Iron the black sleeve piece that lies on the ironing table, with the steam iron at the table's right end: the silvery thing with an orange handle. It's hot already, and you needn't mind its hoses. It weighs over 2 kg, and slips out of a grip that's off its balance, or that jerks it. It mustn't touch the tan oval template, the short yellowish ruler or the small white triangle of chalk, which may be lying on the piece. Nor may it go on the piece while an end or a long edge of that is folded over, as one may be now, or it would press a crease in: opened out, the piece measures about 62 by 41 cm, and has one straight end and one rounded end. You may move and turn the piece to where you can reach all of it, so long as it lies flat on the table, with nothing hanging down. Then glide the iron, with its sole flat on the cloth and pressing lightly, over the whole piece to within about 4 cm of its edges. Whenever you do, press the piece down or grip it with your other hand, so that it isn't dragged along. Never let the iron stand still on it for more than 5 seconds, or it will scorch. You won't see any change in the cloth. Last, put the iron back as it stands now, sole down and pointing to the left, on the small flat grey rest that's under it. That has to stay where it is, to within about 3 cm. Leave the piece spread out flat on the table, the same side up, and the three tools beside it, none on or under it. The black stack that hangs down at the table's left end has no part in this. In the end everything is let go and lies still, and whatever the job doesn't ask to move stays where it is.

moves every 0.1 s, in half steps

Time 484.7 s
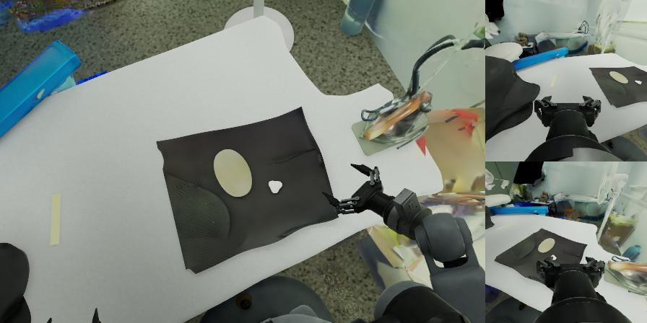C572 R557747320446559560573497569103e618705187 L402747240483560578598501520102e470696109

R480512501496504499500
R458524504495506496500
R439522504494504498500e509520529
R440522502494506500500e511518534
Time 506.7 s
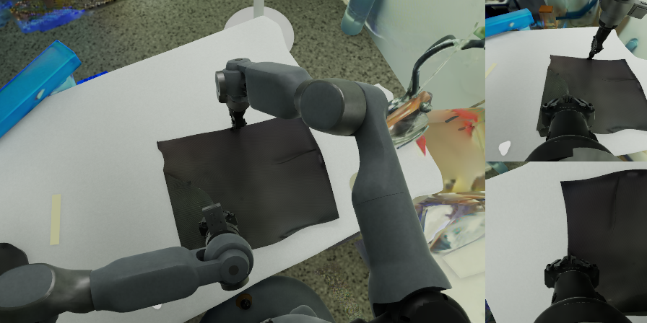C572 R494790371494600499521500402009e546655323 L478765301484586549595500531011e404682242

L440440485508502503500
L436448483508502503500
L429458479508502503500
L425464479506502502500e445438434
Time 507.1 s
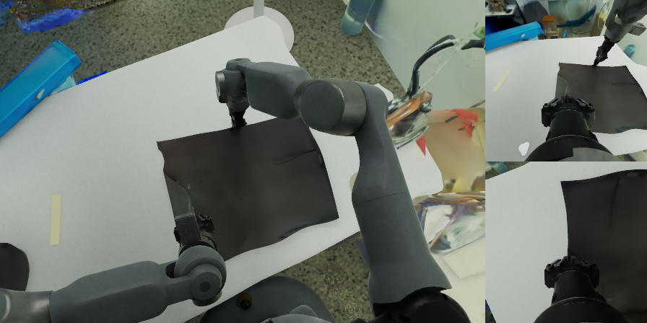C572 R494790371494600499521500402009e546655323 L465756298484583553595500530010e393672231

L421476476506502502500e449440424
L417482477507502505500
L416496474505500504500
L417504477506500502500
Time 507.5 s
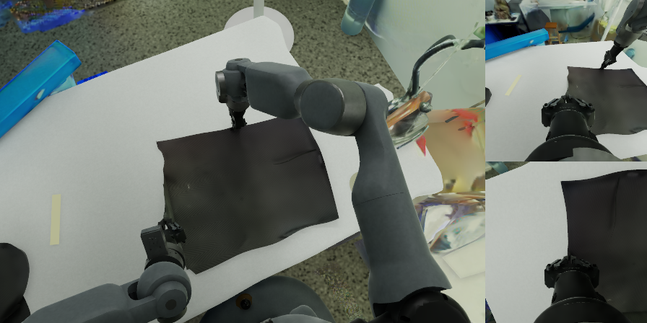C572 R494790371494600499521500402009e546655323 L449752293484580558596500528010e383663213

L417518477506502502500
L416528474503502503500
L418540473503500503500
L422552474503500503500e494514404
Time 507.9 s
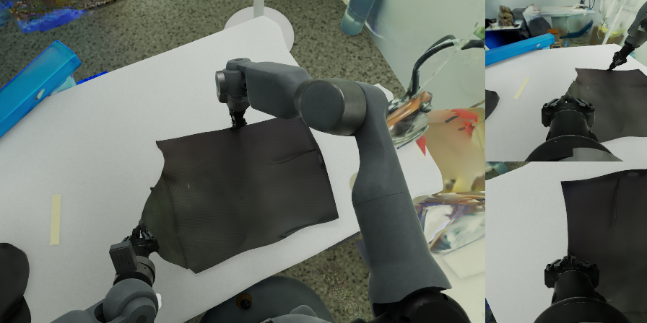C572 R494790371494600499521501402009e546655323 L433756290483576563597500526009e379662193

L431566473502502501500e499520419
L442572473500502500500
R495500496 L456578474500504500500
R494500494 L468582478503506499500
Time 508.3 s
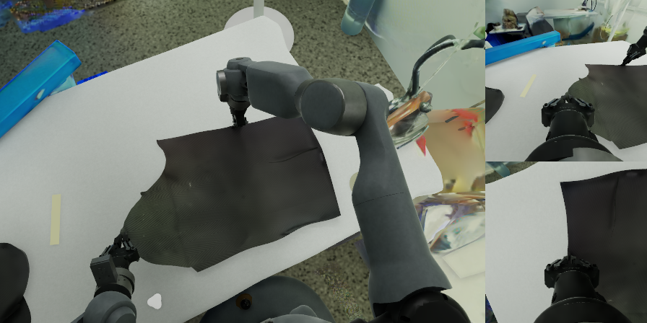C572 R495790372495600500520501402009e546655323 L420769287482573566597501525010e379665182

R493502491 L476580483503504497500
R491502490 L483576488503504499500
R491500490 L493564495504504501500e504534506
R491500490 L492556497504504501500e505536504
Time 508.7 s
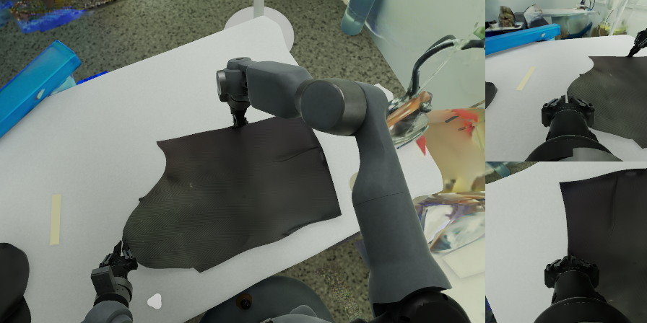C572 R495790372495600500521501402009e546655323 L416784284484572568597501522011e380670182

R492500493 L495540502
R492500493 L494528504504500499500
R495500496 L498510506504500499514
R495500496 L501498503502502501505
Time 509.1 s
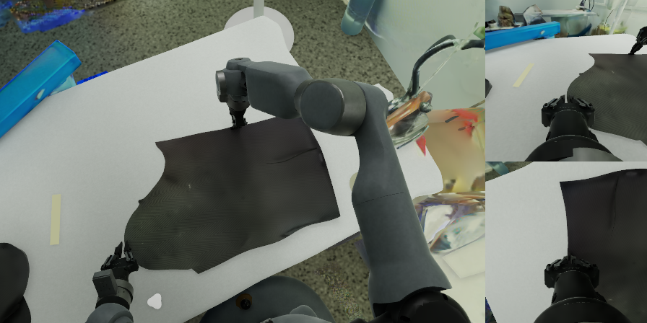C572 R494790371495600499521500402009e546655323 L415789284484571569598500522016e380673183

L501492504500502500511
L499492502500500500507
L497492503502498501506
L497494503
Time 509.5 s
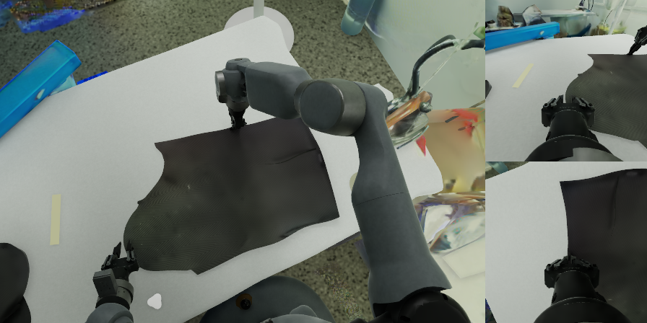C572 R494790371494600499521500402009e545655323 L416789284485571569598500522025e380673183

L497496503
L497496503
L497496503
L497498503
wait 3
R502498501 L499484496
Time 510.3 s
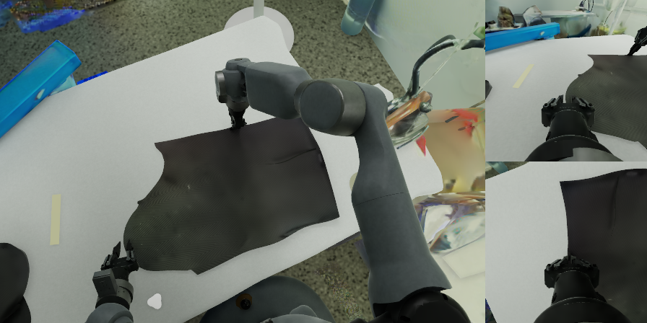C572 R494790371494600499521500402009e545655323 L415788284484570569598500522025e380672182

R502496501 L502468488
R502490501 L513456481500504500500
R501486503 L521452478501508498500
R506484508502502501492 L533462474503514497500
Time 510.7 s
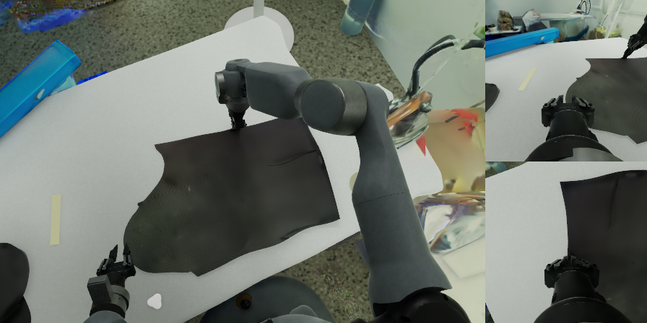C572 R494790369495600498521499402009e546654323 L417779280487569571598500518025e380668175

R507484515502506501492 L542472472505520498500
R515484522502512501492 L549488469505524498500
R518484526502518501492 L553496470508528496500
R530486530504524501492 L555502466506530496506
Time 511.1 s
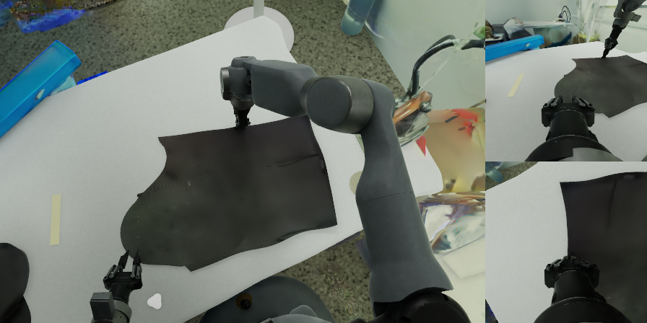C572 R497789371495600498514499401009e548654323 L426776276500566576600498502025e381664167

R534488529504530501492 L551506465505530498506
R542490524502534501492 L550504467507530498506
R544490520501536503492 L551506465505528498500e507500475
R546490514503538503492 L548506466505528498500e506500479
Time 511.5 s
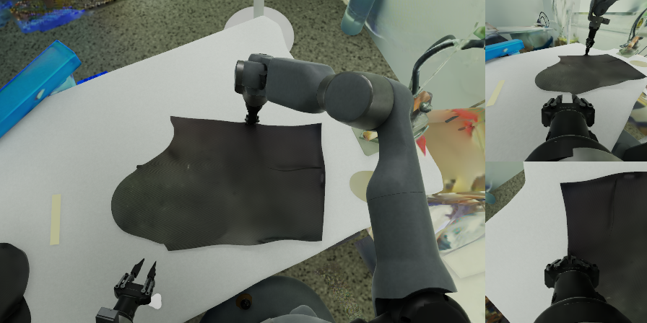C572 R507789374494600500486499401009e557653324 L439776269521561577597497476032e383663162

R546488508504538501492 L548500473508530496500
R540488495501538503492e532472499 L546502472507530498500
R538490490501538503492e524468498 L548506466505528498500
R546490489503536499492 L550504467505528498506
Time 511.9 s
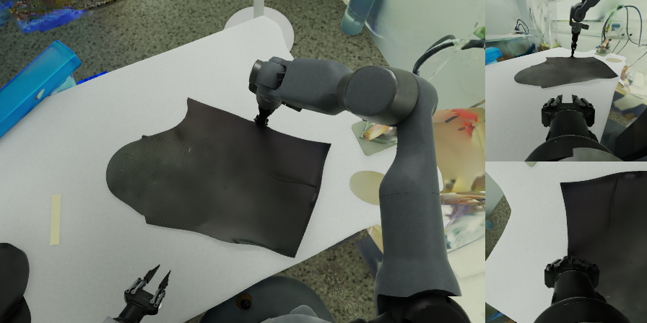C572 R515788372493600503458500409009e565649324 L450775264538556574589498455033e383663161

R545492482501538498492 L550504467507530498506
R535492474502538501492e529472496 L549504469508530496505
R526490469502536501492e517464493 L547504470505528498500
R532490465501536498492 L539504476504522499500
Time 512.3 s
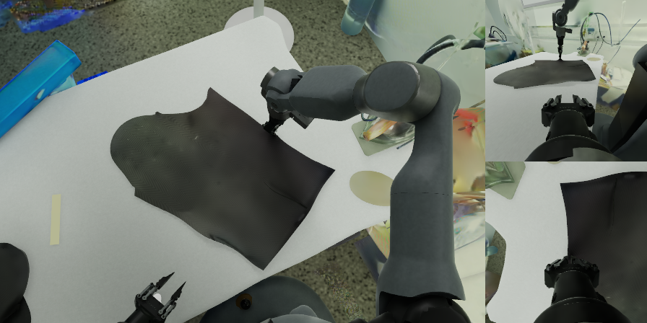C572 R523788365495600504434500425009e571645323 L459774259554551567578500437038e382664162

R529492461500538500492 L532502482503518497500
R520492456500538500492e519474494 L517504489501510498500
R512492453500536500492e508472494 L504504495
R513492452501534498492 L503502497
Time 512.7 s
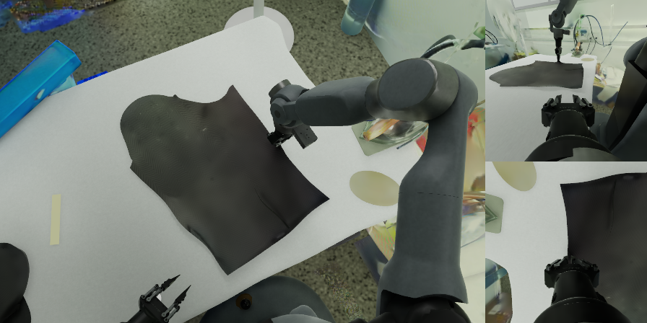C572 R527788355497600504416499446009e576641322 L462774257558550565574501433038e382665164

R513494447501536498492 L503502497
R507494445501538498492 L503502497
R499492442500536500492 L503502497
R493492442498536499492 L503502497
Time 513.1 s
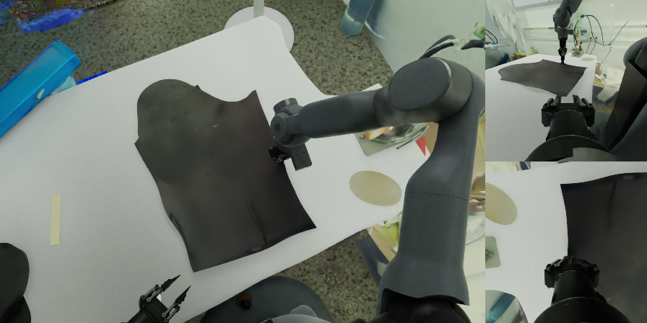C572 R529788342500600504404501472009e579640322 L462775257558550564574500433038e382665164

R489492441496536499492
R483492441496536499492
R484496437496538499492
R480496438496538501492
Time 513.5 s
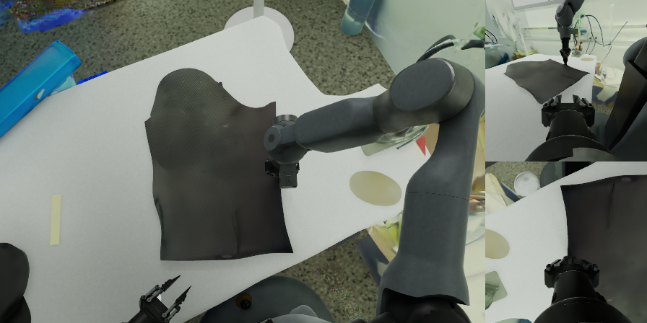C572 R526788329501600501400501501009e579642322 L462775257558550564574500433038e382665164

R475496438494536500492
R470496440494536500492
R466498441496536501492
R463498442496536501492
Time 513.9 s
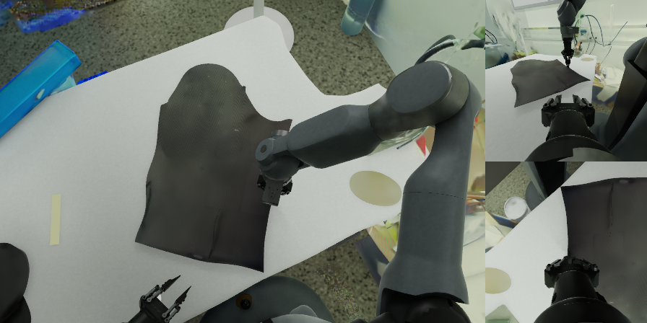C572 R520788316501600496404502529009e579646322 L462775257558550564574500433038e382665164

R461496443493536502492
R457496448495536502492
R454498450495538502492
R454502452495536502492
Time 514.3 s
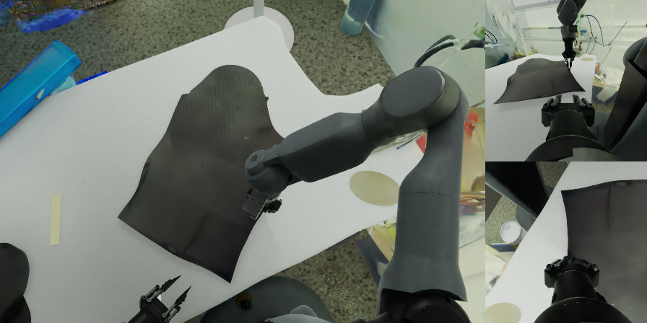C572 R512788305499600492416503555009e578651323 L462775257558550564574500433038e382665164

R452504455497534503492
R457506461496530505492
R461506467494526504492e471508504
R471506479497522503492e464492504
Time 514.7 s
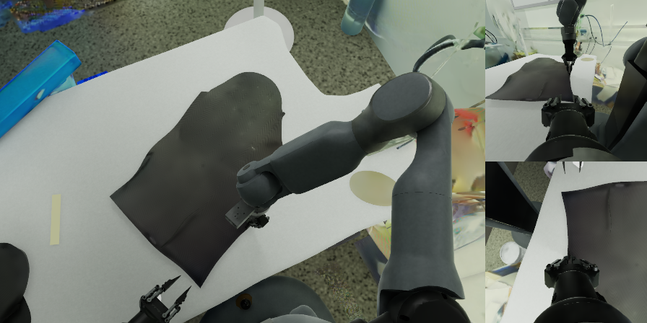C572 R503789296494599489430504572009e575657324 L462775257558550564574500433038e382665164

R479504494502514501492
R485502499500510500492
R486502497500508500492
R492500504e476482502
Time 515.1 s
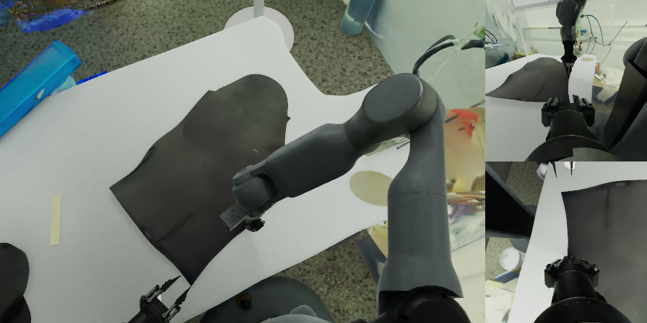C572 R501790294493599489436504576009e572658324 L462775257558550564574500433038e382665164

R494498504e478476503
R500498511
R499498510
R499498510
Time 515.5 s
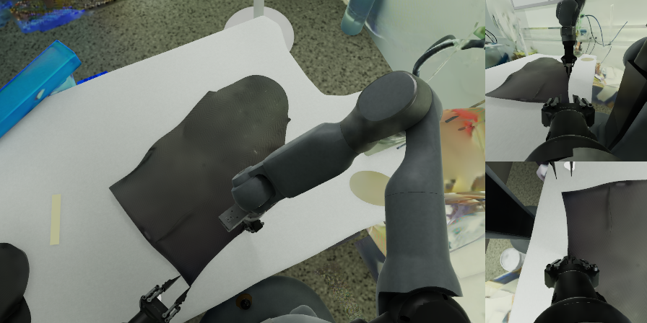C572 R501790294493599489436504576009e570656324 L462775257558550564574500433038e382665164

R499498510
R499498508
R500498506
hold
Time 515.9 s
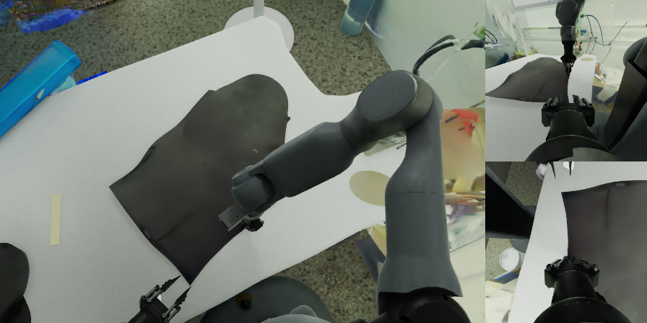C572 R501790295493599490436503577009e570655324 L462775257558550564574500433038e382665164

hold
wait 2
R500500500500500500514 L506522506
L515544512
R500496500500500500509e475470499 L517556512
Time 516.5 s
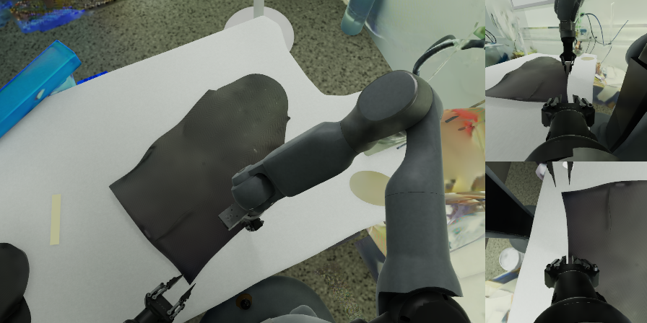C572 R501790295493599490436503577020e570654324 L465780258558549564574500433038e381669170

R500492500e468458499 L514560514
R506476506502498501507 L509546512
R511466504502498501507 L501530509
R523452513507500505509e514434490 L498516506500500500489
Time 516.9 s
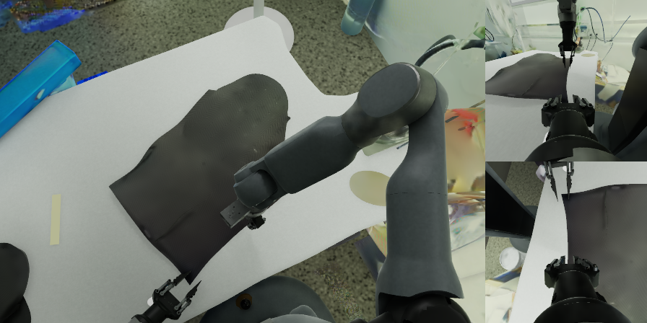C572 R502785297491599491436501577027e569646323 L468788260559550564574500432037e381675177

R534446518511500506506e522418485 L499508504500500500489
R550442526515498505509 L495504502500500500476e503504492
R556444528516500508507 L497502503500500500481e501504490
R561444530516500510510 L492504504499500502483
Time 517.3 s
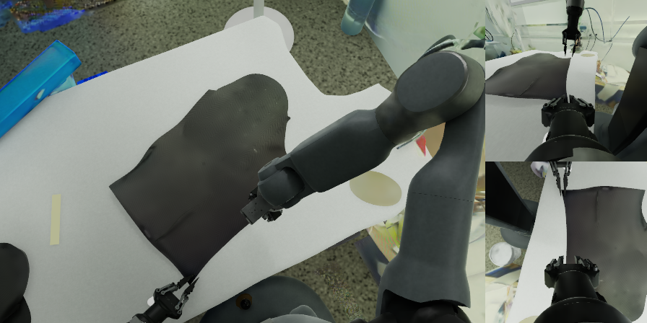C572 R511773304486599503436489576037e579631319 L468789260559550564573500432012e382677177

R562444529516500510507e564422459 L493504502499500502491
R556446528516502510510e550420454 L493506502500498500491
R558448529516500508507 L495508502500498500491
R545458523513500507507 L498508499500500500492
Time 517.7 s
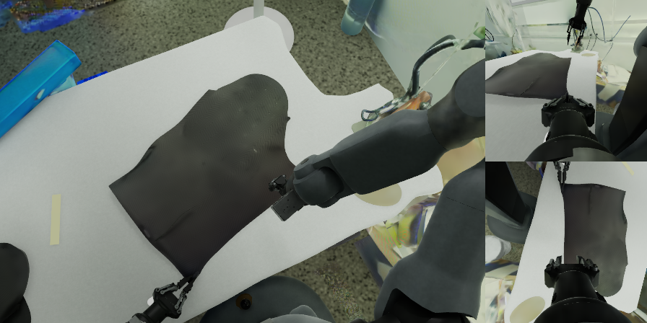C572 R523763311479597514437476574047e592619311 L468789261559549564574500432009e382677177

R535466515511502506500 L498508499
R517482506505500504500e509472480 L498506499
R506496496e489482494 L497506497
L497506497
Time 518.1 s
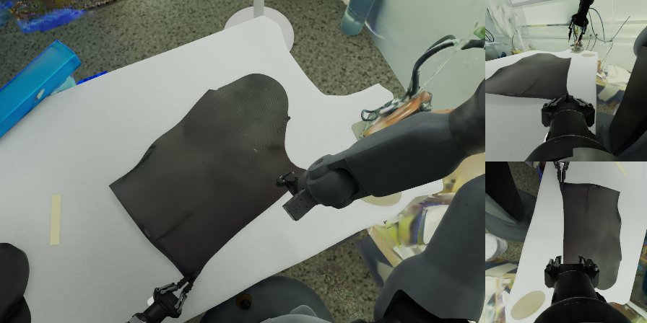C572 R526760312477596517437472573050e597615306 L468789261559549564574500432009e382677178

L497506497
L497506497
L497506497
L499504497
L497504497
L497506497
L499506497
L497504497
L497504497
L499504497
L499504497
R494498506501500503500e504504499 L497504497
R472490524504498512500e520512499 L497504497
R443478547506496524500e540526495 L499504497
R422464574509496533500e558540491 L499504497
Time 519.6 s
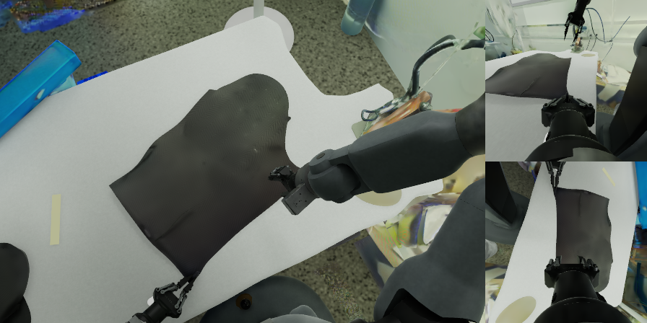C572 R518756318466592519439463570050e602618305 L468789261559549564574500432009e382678178

R416448599515496541500e574554484 L497504497
R424432622520496545500e585564475 L497504497
R446416640525496547500e594574464 L499504497
R480404656531498545500e599584450 L499504497
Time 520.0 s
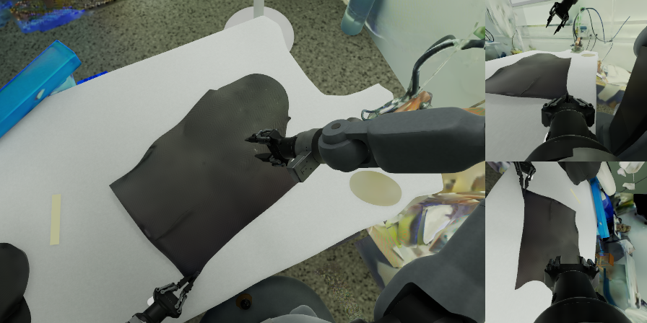C572 R503741342437572529452434558050e619631299 L468789261559549564574500432009e382678178

R527404663533502537500e600592436 L497504497
R575412663536506530500e596596422 L497504497
R624430653536508524500e588598408 L499504497
R672456636533512514500e578598396 L499504497
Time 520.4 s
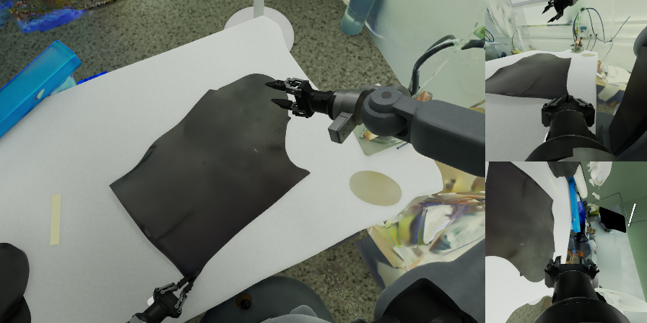C572 R520724372425548545467413538050e637650283 L468789261559549564574500432009e382678178

R713484612531516503500e566596386 L497504497
R739514581524518494500e551592380 L497504497
R758544546515520488500e538584377 L499504497
R761564513508522484500e524576379 L497504497
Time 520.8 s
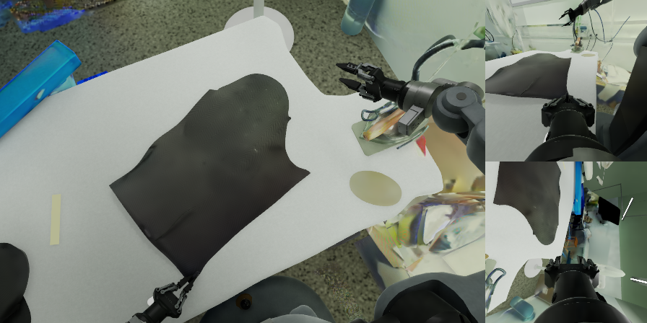C572 R567729384433545559465411527050e647668259 L468789261559549564574500432009e382678178

R753576480502522482500e514566384 L497504497
R733584454495522483500e504554393 L499504497
R703582439492520487500e497544408 L499504497
R664572434491516488500e495534424 L497504497
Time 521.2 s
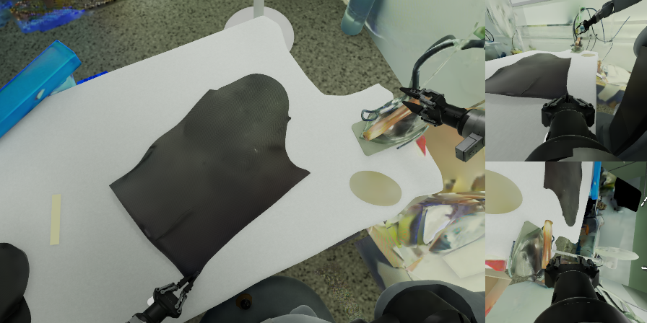C572 R610746374446554565458416534050e648679240 L468789261559549564574500432009e382678178

R620554443493512491500e494524445 L497504497
R570530464494508494500e495514466 L499504497
R531510486e498504487 L497504497
R510500497 L497504497
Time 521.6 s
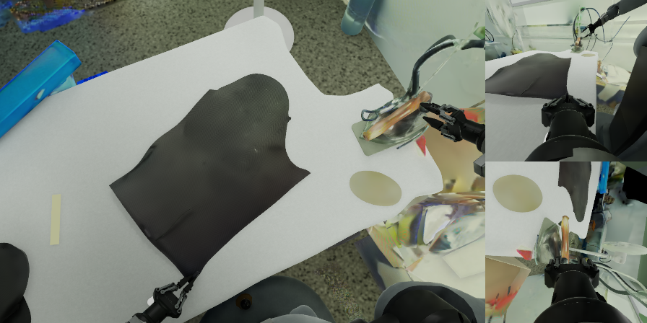C572 R622751368451558565456419539050e648681233 L468789261559549564574500432009e382678178

R504500499 L499504497
L499504497
L497504497
R504502499 L497504497
R503502499 L497504497
L497504497
